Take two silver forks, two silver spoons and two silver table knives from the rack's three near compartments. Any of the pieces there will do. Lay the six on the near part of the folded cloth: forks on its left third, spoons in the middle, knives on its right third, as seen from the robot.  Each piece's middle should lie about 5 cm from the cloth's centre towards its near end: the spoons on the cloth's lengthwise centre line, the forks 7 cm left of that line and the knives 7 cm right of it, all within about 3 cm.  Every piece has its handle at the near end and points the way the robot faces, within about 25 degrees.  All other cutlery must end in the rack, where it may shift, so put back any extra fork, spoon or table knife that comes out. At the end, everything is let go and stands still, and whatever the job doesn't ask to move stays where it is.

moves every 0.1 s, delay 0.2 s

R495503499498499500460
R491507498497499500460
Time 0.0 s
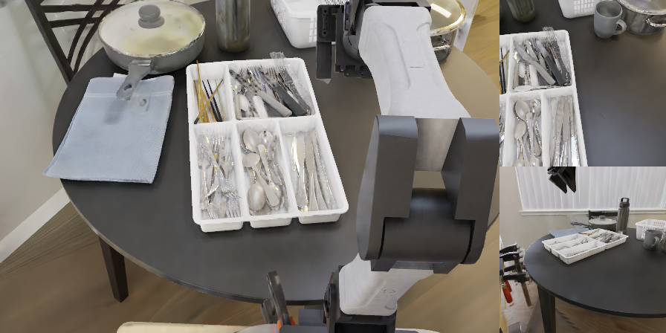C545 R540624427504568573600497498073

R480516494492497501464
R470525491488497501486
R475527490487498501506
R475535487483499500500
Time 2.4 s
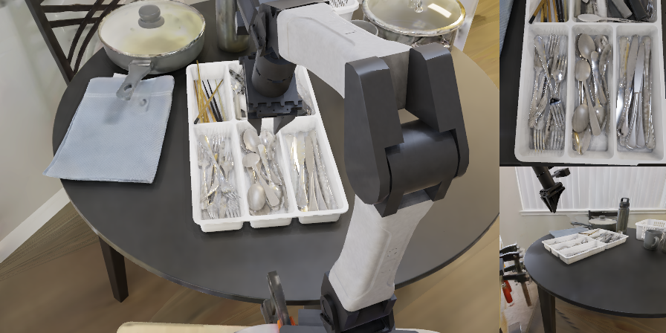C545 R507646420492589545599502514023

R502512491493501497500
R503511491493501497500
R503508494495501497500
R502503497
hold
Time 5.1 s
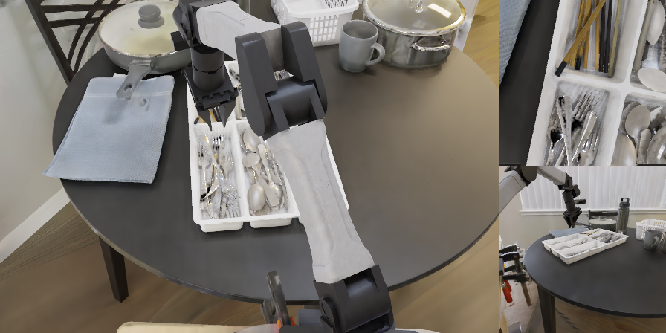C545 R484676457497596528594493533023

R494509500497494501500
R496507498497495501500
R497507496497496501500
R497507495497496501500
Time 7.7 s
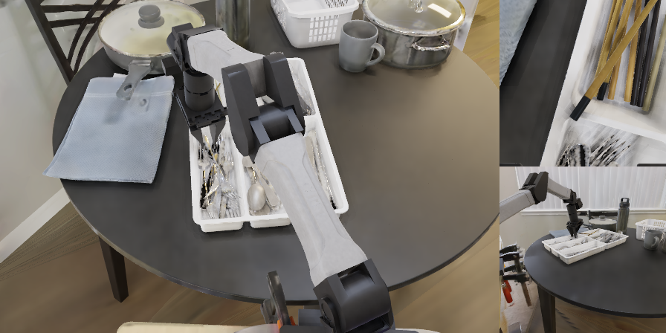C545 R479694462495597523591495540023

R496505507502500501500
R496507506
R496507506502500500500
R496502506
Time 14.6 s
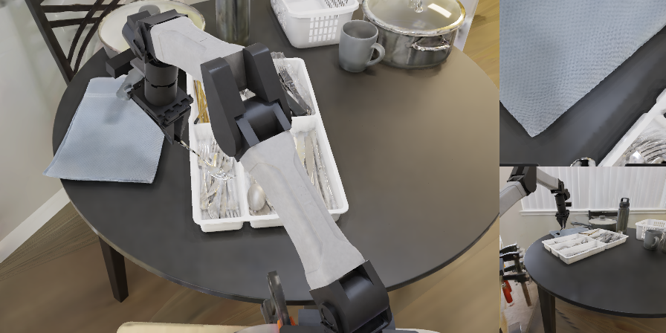C545 R460680449483597520563495578014

R434480494515448515490
R432479494517448516490
R431480492518448517490
R431482491519448517490
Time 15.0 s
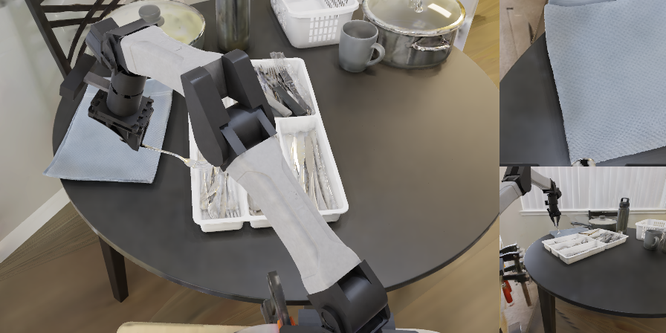C545 R443678443466593514518492598014

R432485492521449518490
R433488493522449519490
R434492497524451521490
R436498499525452521490
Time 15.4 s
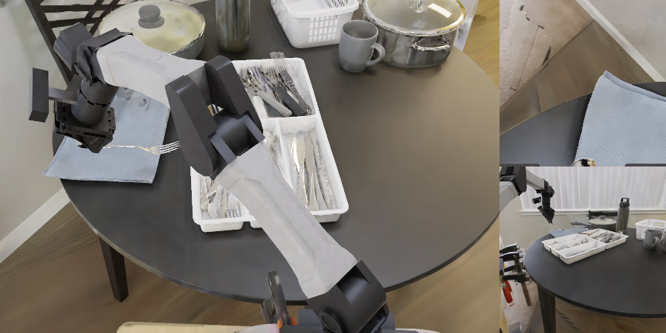C545 R422674438447585506468473591014

R441508506528454522490
R445520512530456521490
R457536524531461520490
R468547533532466519490
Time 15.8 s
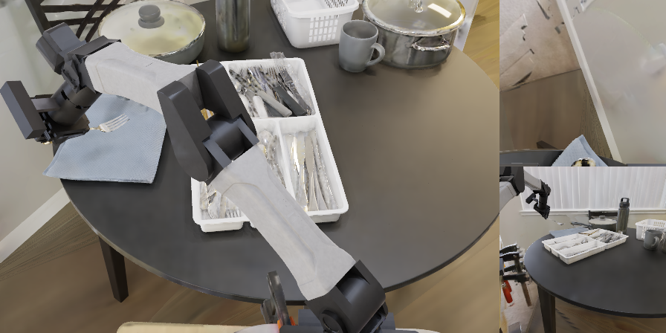C545 R406669438430571500443444560014

R480544538529474517490
R491533545527482516490
R497519545524488515490
R497508542522491515490
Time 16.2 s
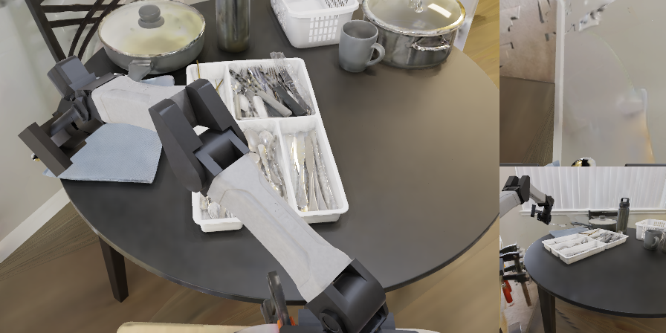C545 R400686444423564495438428530014

R495505534519492513490
R495508526517493511490
R496513519513494509490
R499517515510494507490
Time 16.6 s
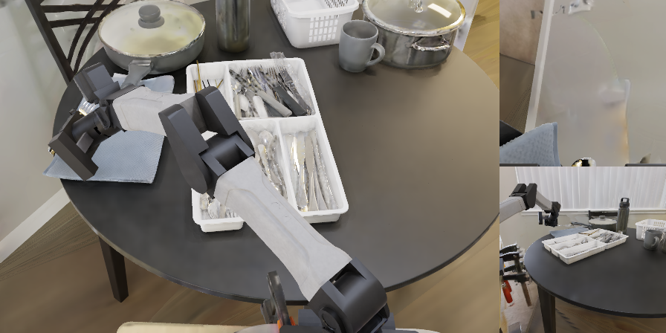C545 R402688455418557502444418515014

R500518512507495506490
R501517510506496505490
R502513509505497504490
R500510508505497504490
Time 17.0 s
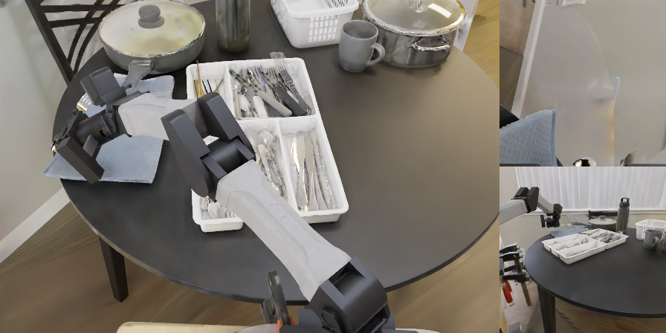C545 R402690458416554503446416509014

R500512506504496504490
R500513505503497503490
R501513505503497503490
R501513505503497503490
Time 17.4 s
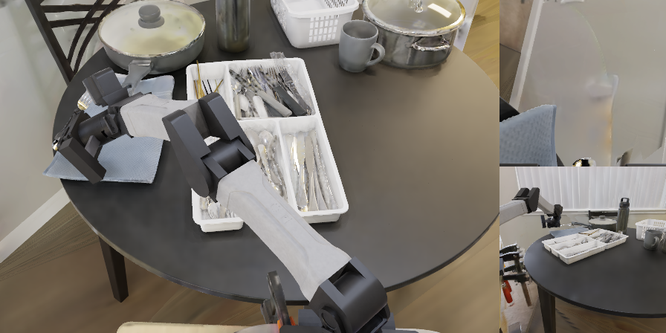C545 R402690459415553504447415507014

R501513505503497503490
R501513505503497503490
R502513504502498502490
R502509502
hold
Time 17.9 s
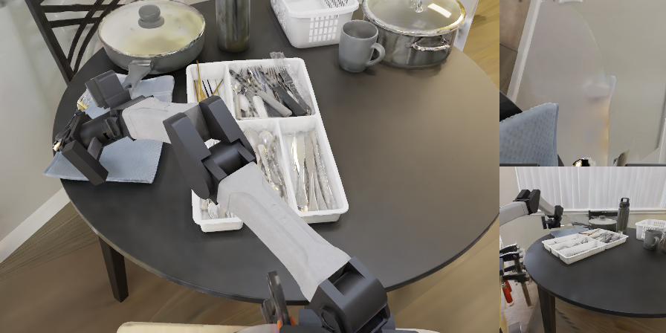C545 R402692460414551503449414505014

R497495500
R496494499
R497496499
R498497499
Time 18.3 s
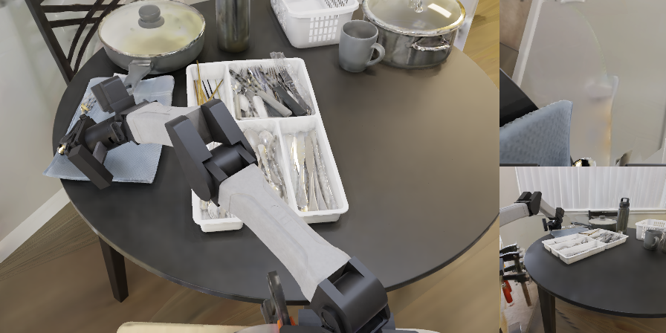C545 R403694460414551503449414504014

R499497500
hold
hold
hold
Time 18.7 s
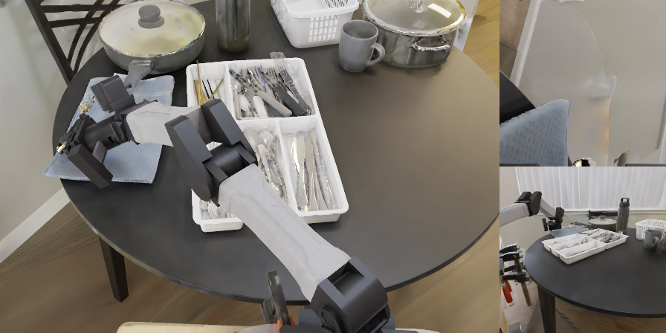C545 R402693460414550503450414503014

hold
hold
R501501500499500500514
R501501500499500500511
R500500499499500500511
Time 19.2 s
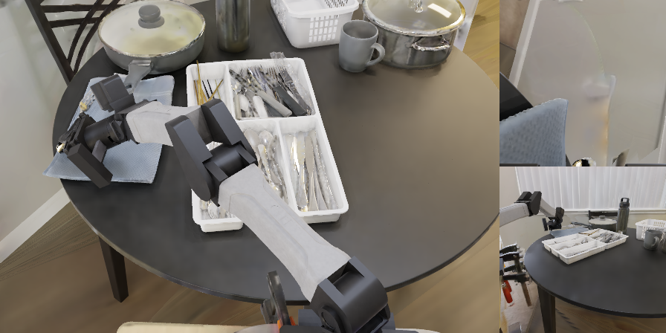C545 R402693461414550503450413503014

R500501498
R501502499
R501502499
R501502499
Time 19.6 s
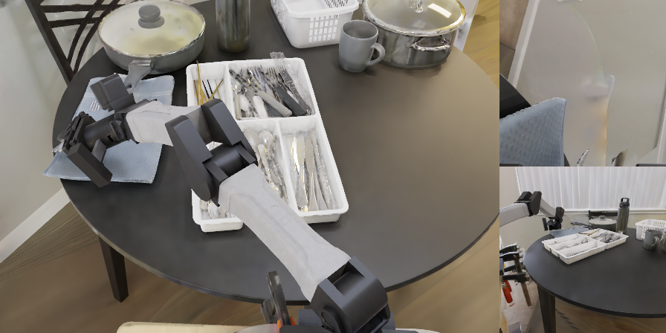C545 R402693461413550504450413503023

R501491500497502500500
R502479502496504500500
R508474503488510498500
R514468504481516496500
R523463504473524494500
R531460505468531493500
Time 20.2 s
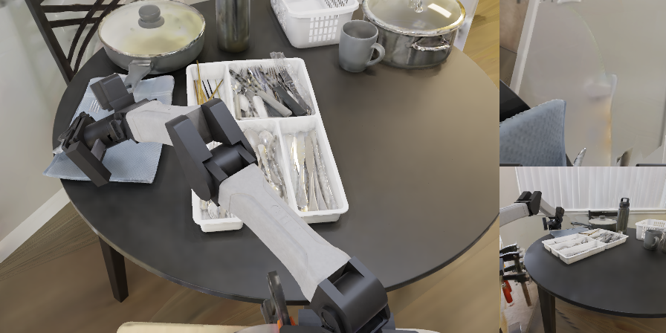C545 R403692460414551503449415513023

R540467503465536491500
R547478502463540490500
R555492500461543489500
R560502498461545488500
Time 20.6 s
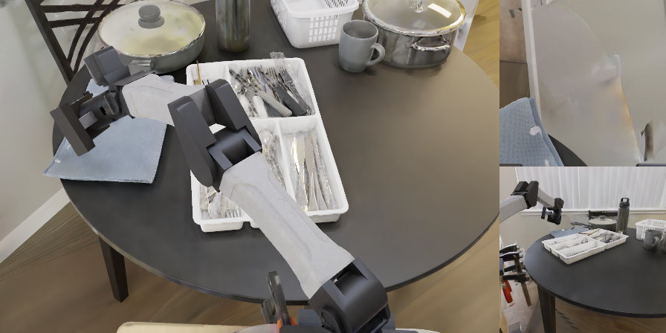C545 R408680461418556510455426549023

R564507496462547488500
R564506494463548489500
R564502492466549490500
R563496492469550491500
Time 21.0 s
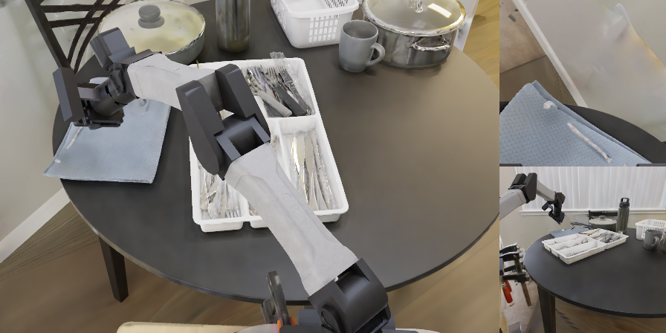C545 R422681462430569519477454586023

R564493491472551492500
R563491491475552492500
R564491490477553492500
R563492490479553492500
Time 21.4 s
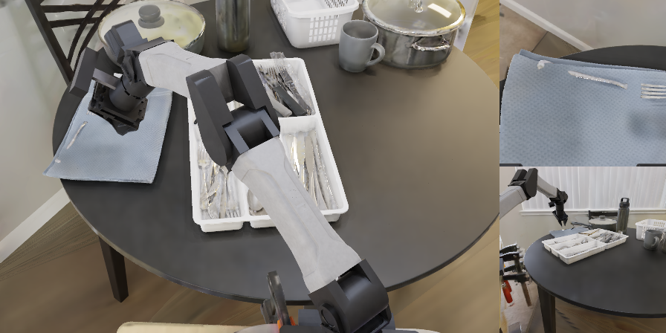C545 R438683462445580526517481597023

R563493488480554492500
R564493487482554492500
R564493486484555492500
R564491486486555492500
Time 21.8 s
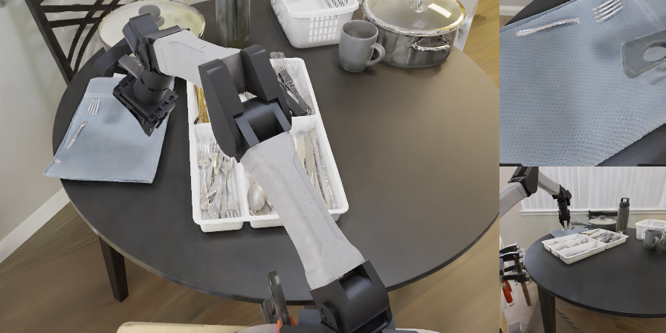C545 R453684462464588531560497580023

R561489487489555492500
R560488487491554491500
R556488486494550491500
R552487486496546491500
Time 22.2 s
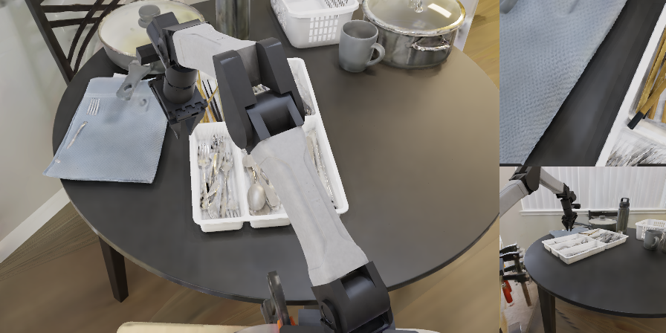C545 R470685460486594531591500540023

R544487487497539491500
R537486490499533492500
R529486491500525493500
R523486492501519494500
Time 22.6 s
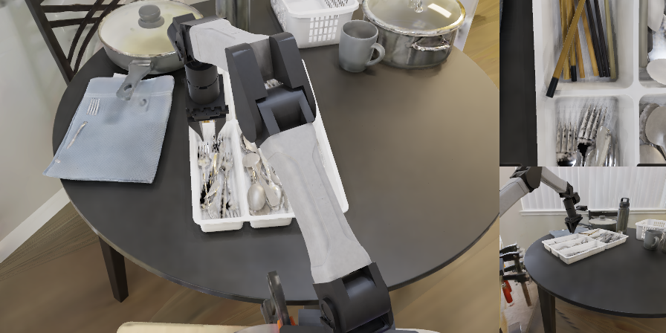C545 R482685458504596528600495503023

R518486493501512495500
R514485493501508496500
R512485495501505497500
R512485495501504497500
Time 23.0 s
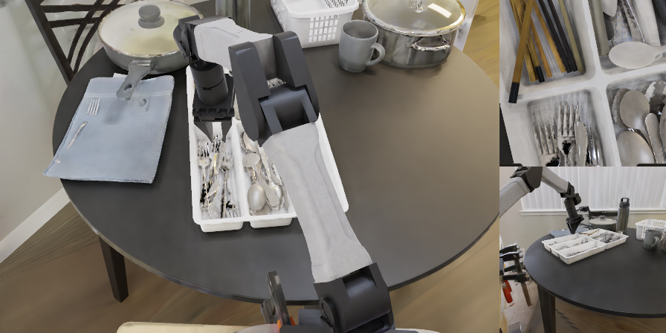C545 R485686457510596527599492491023

R512485495501504497500
R512485495501504497500
R510487497501503497500
R506491499
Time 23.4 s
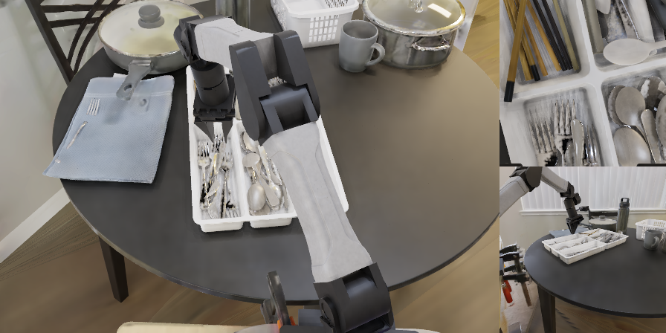C545 R486685457511596527599492489023

R503498499
R501503498
R500504498
R499504499
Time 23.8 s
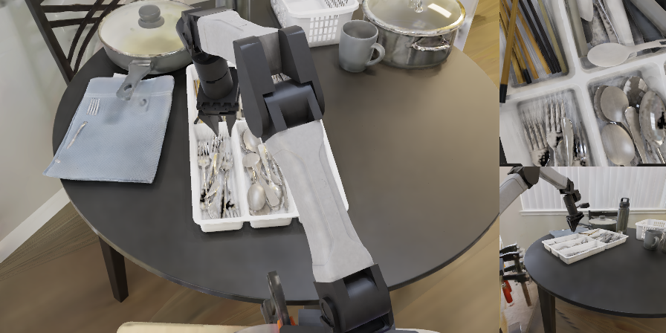C545 R489681456514595528599490486023

R499504500
R499503499
R499503499
R499503500
R499503499
R499503500
R497507506500500501500
R495510512501500501500
R492520520
R491530524502500501500
R493535521
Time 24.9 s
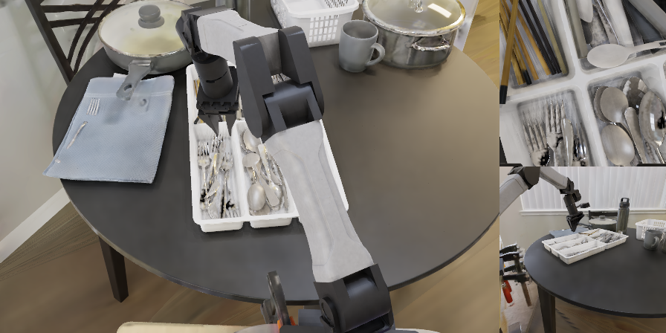C545 R488681458513595529599490486023

R497536512
R498530510499500500500
R499523508
R498519509500500501500
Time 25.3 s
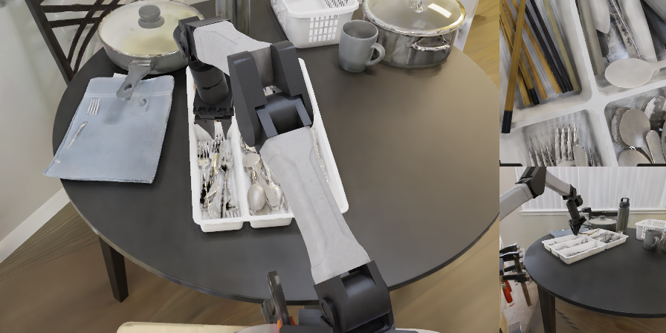C545 R486690462514595528599490486023

R498518509
R498518508
R499516507
R499517506500500501500
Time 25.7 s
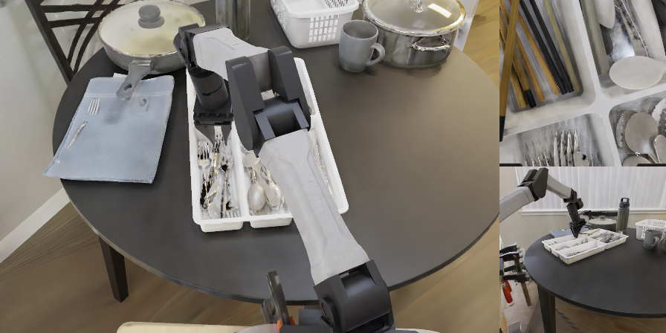C545 R486693463514595527598489486023

R500518505499500500500
R500520504
R500518504
R501514504
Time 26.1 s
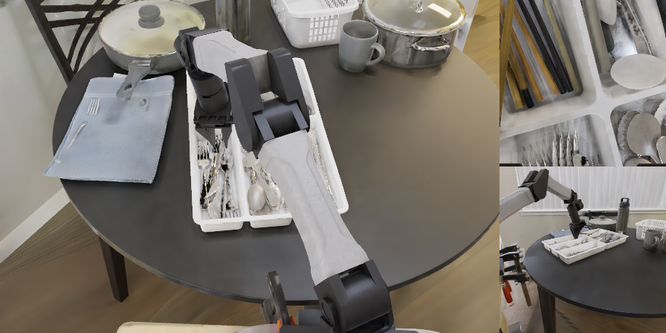C545 R486695463515595527598489486023

R500513504
R500513504
R500513504
R500513504
R500511504
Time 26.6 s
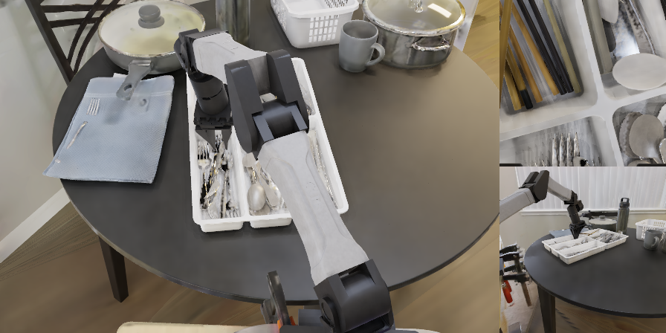C545 R486696462515595526598489486023

R499506505
R498499506
R498498505
R498499503
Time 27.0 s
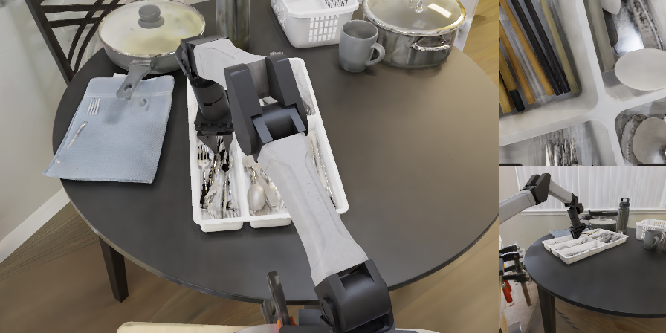C545 R487699463515596525598488486023

R498499501
hold
hold
hold
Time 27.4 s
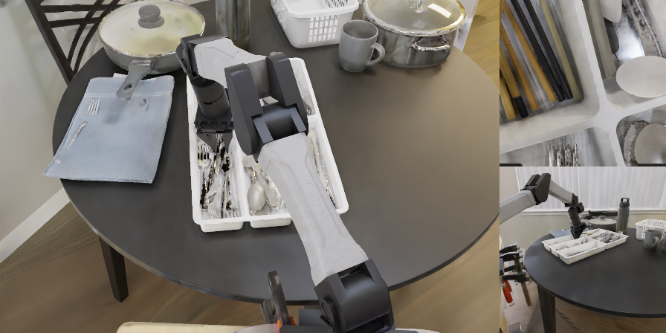C545 R486699464515595527598489486023

hold
R499499499499500500477
R499499499499500500477
R499501498499500500489
R501507494
R501507494
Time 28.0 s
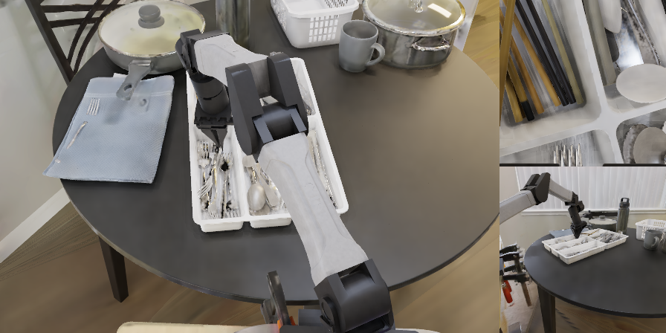C545 R486697465514595528599490486002

R501506495
R501499495
R501493495
R501480492
